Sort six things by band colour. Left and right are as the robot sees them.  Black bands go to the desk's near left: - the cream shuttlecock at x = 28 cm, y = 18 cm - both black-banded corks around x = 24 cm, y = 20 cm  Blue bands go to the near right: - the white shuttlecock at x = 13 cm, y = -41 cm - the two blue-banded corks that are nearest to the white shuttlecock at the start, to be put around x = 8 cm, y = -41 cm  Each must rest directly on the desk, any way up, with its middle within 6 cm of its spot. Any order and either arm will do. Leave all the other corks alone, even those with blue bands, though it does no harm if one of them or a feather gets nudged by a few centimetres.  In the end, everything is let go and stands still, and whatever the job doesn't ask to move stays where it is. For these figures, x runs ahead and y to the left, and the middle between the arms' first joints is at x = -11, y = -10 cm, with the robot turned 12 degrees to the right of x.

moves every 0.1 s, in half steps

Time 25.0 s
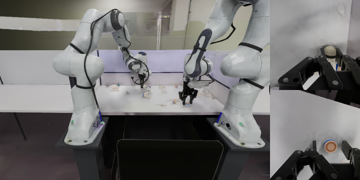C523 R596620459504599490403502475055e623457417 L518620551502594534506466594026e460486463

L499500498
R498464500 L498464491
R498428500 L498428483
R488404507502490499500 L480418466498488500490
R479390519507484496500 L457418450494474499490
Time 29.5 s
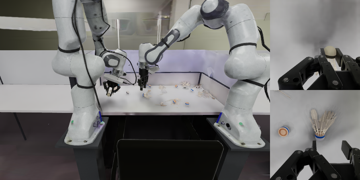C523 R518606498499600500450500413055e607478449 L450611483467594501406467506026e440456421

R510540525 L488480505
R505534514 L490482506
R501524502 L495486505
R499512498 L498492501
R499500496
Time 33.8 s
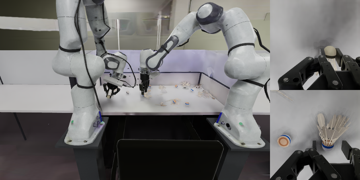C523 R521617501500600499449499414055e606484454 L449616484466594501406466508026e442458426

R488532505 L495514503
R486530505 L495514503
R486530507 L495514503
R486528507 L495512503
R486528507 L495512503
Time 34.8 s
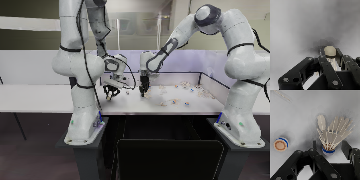C523 R521622501500600499449500414055e604486455 L449619484465594501406465506026e442459431

R485512509
R490508508
R497502505
hold
R504496499
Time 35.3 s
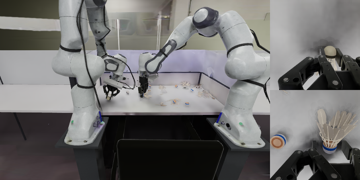C523 R519623502500600500449500414055e603489457 L448619484465594502406465505026e442459431

R505494497
R505496497
R505496497
R505496497
R505496497
R505496497
R505496497
R505494497
R505494497
R502494499
R502494499
R503496497
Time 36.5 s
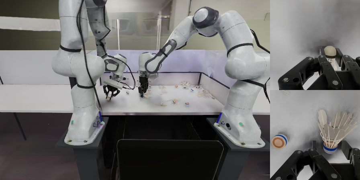C523 R519623502500600500449500414055e603488457 L448620484465594501406465506026e442459431

R501498496
R501500496
R501500496
R503502497
R503500497500500500460 L500498500500500500528
R503500497500500500460 L500498500500500500528
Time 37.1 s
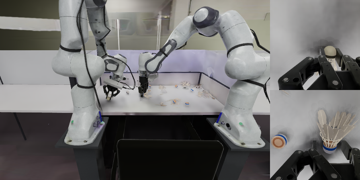C523 R519623502501600500449500414046e603488456 L448620484465594501406465506030e442459431

R502500499500500502460 L500498500500500500528
R500498500500500502463 L500498500500500500520
R500498500500500502475 L500498500500500500508
R500500500500500502475
R500500500500500502475
hold
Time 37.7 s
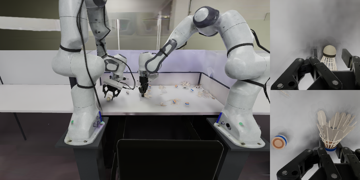C523 R519623501501600500449500414026e603488456 L448620484465594501406465506054e442459431

hold
hold
R496500501
R496500499
hold
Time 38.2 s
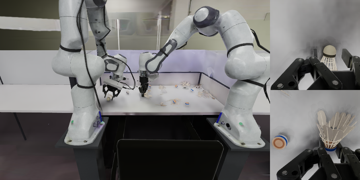C523 R519623502500600500449500414026e603488456 L448620484465594501406465506054e442459431

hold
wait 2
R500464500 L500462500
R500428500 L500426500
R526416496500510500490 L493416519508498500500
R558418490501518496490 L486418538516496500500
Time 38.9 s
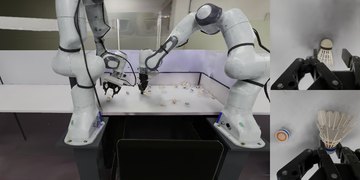C523 R518615502497600500447499415026e606484454 L449613487466594504406466504054e441457425

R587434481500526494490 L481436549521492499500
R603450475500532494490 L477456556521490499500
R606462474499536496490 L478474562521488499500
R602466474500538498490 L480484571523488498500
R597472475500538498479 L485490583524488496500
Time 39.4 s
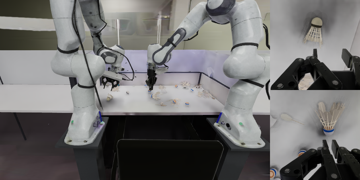C523 R536608499500600499433499426009e613473445 L446604496467593515406468493054e438455417

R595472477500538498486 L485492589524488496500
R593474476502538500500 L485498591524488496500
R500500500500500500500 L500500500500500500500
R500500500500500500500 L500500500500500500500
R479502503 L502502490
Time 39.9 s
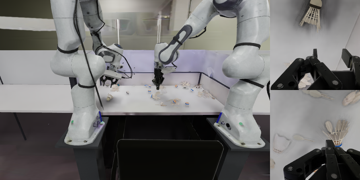C523 R547606496501600499425500434000e617467438 L444601504468592522406470486054e437456418

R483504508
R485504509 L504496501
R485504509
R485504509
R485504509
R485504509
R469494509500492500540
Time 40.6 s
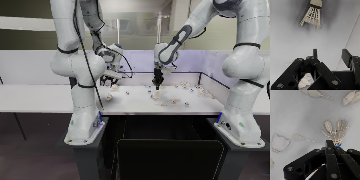C523 R547606496500600499425499434001e617467439 L444601503468592522406470487054e437455418

R450484508500486500540
R443494506500480500540
R448506503500478498540
R456516503500480498528 L496500501
R474518504499486498515 L496500501
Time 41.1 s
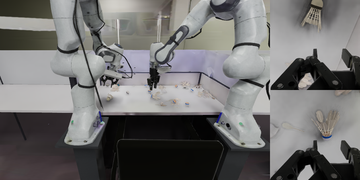C523 R537606496499600499431499427053e614470441 L445601503468592522405470486054e437455418

R483520508499488498500
R489520510501488496500
R491518510501488496500
R489518510503488497500
R489516510503488497500
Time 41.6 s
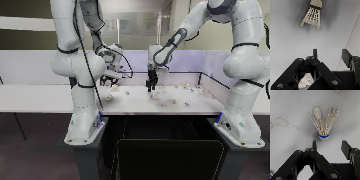C523 R535609496499600498435498424054e613472445 L444601503468592522406470487054e437455418

R489516510502488499500
R491514510502490499500
R493510511502492499500
R497506512502494499500
R497504512502494499500
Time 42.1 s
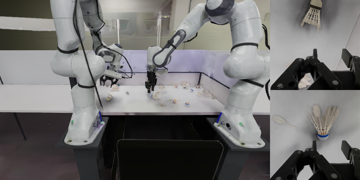C523 R533611496499600498437498422054e612474446 L444601503468592522406470487054e437455418

R499502510502494499500
R499502510
R500502508
R500500506
R500500502
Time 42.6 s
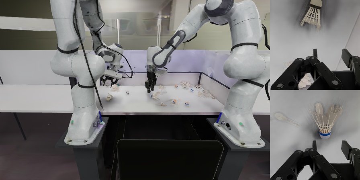C523 R533611497500600499439499421054e611474446 L444601503468592522406470487054e437455418

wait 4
R507504498
R509510496500498498500
R512514495500496498500
R515516491500494500500
R515518489500494500500
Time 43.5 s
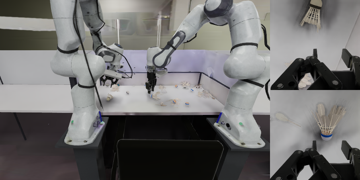C523 R534613497501600499441500419054e611475447 L444601503468592522406470487054e437455418

R515518489500494500500
R516518487502494500500
R516518486501494502500
R514514485501494502500
R510516486
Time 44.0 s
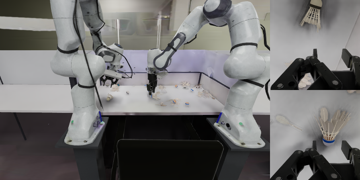C523 R536616497502600499444500417054e611476448 L444601503468592522406470487054e437455418

R507516489
R504520491
R502522490
R502524490
R500520492
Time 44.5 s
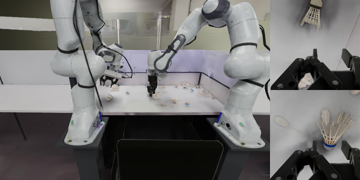C523 R537619496502600499446501416054e610477450 L444601503468592522406470487054e437455418

R500518492
R500516494
R500514494503504505500
R498512493503504505500
R498508493503504505500
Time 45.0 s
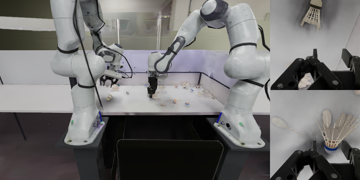C523 R537622496502600499446500416054e610479451 L444601503468592522406470487054e437455418

R498504493501504504500
R498500493501504504500
R498500493501504504500
R498500493501504504500
R500500494
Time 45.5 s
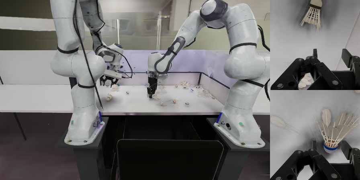C523 R536622496501600500446500416054e610479451 L444601503468592522406470487054e437455418

R502500492
R506500493
R505498497
R506496500
R506494501
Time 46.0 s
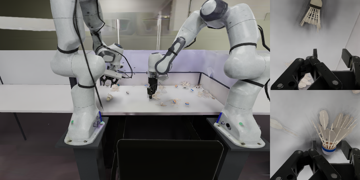C523 R536623495500600499445499417054e610479451 L444601503468592522406470487054e437455418

R504494501
R502494500
R500494498
R500494498
R500494498
R500494498
R500496498
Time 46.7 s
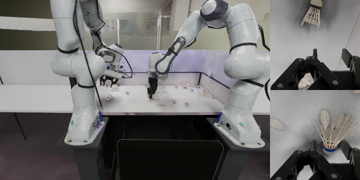C523 R537623495500600500445500417054e610479451 L444601503468592522406470487054e437455418

hold
hold
hold
hold
hold
R500500500500500498460
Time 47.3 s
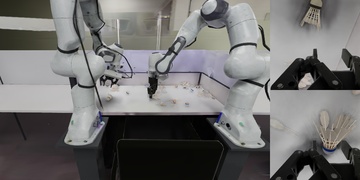C523 R537622495500600500445500417054e610478450 L444601503468592522406470487054e437455418

R500500500500500498460
R500500500500500498460
R500500500500500498463
R500500500500500498475
R500500500500500498475
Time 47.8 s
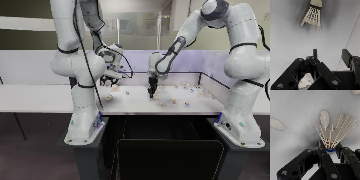C523 R537622495500600500445500417026e610478450 L444601503468592522406470487054e437456418

R500470500500500498475 L498498516504498499500
R500440500 L494498531509496498500
R500430500 L493498535511496499500
R526426496500514500490 L489500549515494498500
R552432491498526501490 L486504556517492496500
R576444484498534501490 L483506566520490493500
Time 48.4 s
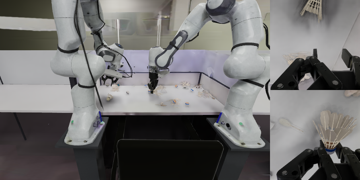C523 R539612496501600501440501420026e613472444 L444600509467590526406470482054e438456421

R591452482498540501490 L484508570521490491500
R594460479498542501490 L484510570521492491500
R592464478499544504490 L484512570519492490500
R590470480501544504490 L486512569519492490500
R587472483503544505490 L486514569519492490500
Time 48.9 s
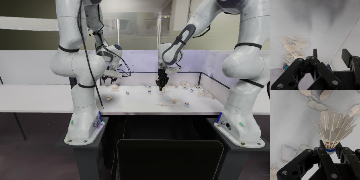C523 R555606493503600499424502435026e619464434 L442600520467588534407475475054e437458427

R586478485503542505490 L486514569521494489500
R586480487503542505490 L487516567521494489500
R585484489504544507490 L485518566519494488500
R587486491505544505490 L486520564518492488500
R588490494505544505490 L486522564518494488500
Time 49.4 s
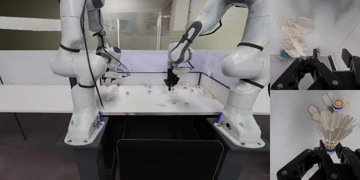C523 R574605489503600498409502460026e622459422 L439602533468584543407482467054e437461437

R588492496507544506490 L488526563518494488500
R585496497507544506490 L487528561518494488500
R585500497507542504490 L487532559518494486500
R560498501507530504490 L489526543513496489500
R551500503507528504490 L491528537511498488500
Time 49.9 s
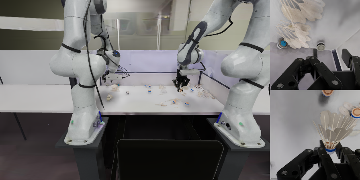C523 R590606486503600498402502482026e624457416 L438606543469580551409489461054e438466445

R544502505507528506490 L490526530509498490500
R544504507505528505490 L489524528509498490500
R532500510505522505490 L491520520506500491500
R526500511505518505490 L490520516506500491500
R519500513507516506490 L491518512504500491500
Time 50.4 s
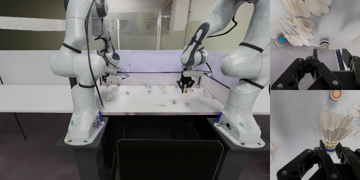C523 R598608485502600497400502495026e625457415 L437609548470578555409494459054e438469450

R517502513507516504490 L491518510504500491500
R517502513507514504490 L494516509504500491500
R515502512505514503490 L494516507504500493500
R517502513505512503490 L497516505504500493500
R517502515505512503490 L495516505504500493500
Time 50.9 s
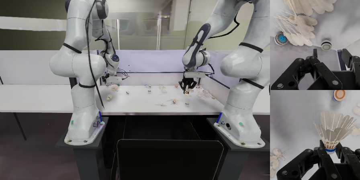C523 R601610484502600498400502502026e626457416 L437610550470577557409496458054e438471453

R514502516505510503490 L493516504504500493500
R510500517505508503490 L491512502
R504500517505504503490 L492510498
R500498516505502503490 L493506496
R497498518505502503490 L493506496
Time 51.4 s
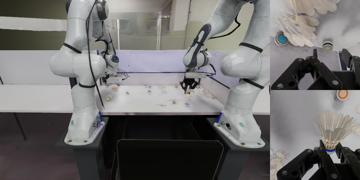C523 R603610484502600498400502505026e626457416 L437612552471577557410498457054e438472454

R497498518505502503490 L493504496
R497498518505502503490 L493504494
R498498514 L497504495
R499500510 L501504496
R499502506 L503502497
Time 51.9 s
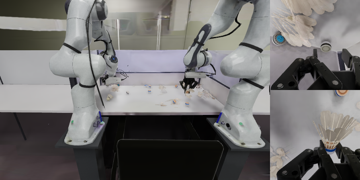C523 R603610486501600500400501506026e626457416 L436612551472577558410500457054e437472454

L505500497
L502500499
R496502499
R496502499
R496502499
R496502499
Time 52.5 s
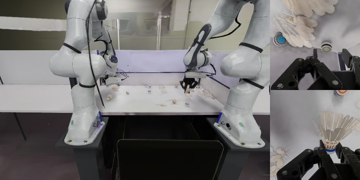C523 R603610486501600500400501507026e626457416 L436612551473577558409500458054e437472454

hold
hold
hold
hold
hold
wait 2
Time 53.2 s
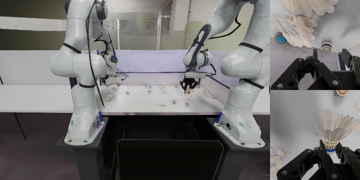C523 R603610486501600500400501507026e626457416 L436612551473577558409500458054e437472454

hold
hold
hold
R498506501 L497502503500500502486
R498510501 L496506509500500502486
R500516502 L493510513500500502487
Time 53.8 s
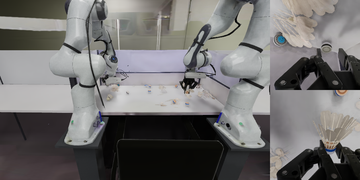C523 R603610486500600500400500506026e626457417 L436612551473577558409500458040e437472454

R500520502 L491514518
R501522502 L491516520
R503522503 L489518520
R505522505 L489518520
R509522506 L489520520
